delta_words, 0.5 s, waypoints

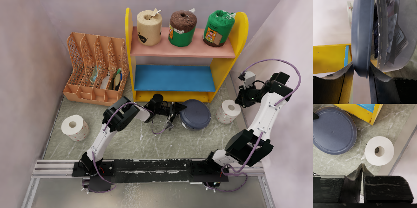R 431 694 455, -31 75 59, 89 1 45, 0. L 200 863 497, 98 13 -12, -13 99 1, 26. Camera 944, 4 85 52, 100 -4 0

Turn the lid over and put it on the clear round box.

R left 4 down 2 tipaway 0 L left 14 up 5 near 3 cw 1 tipright 3 open 12
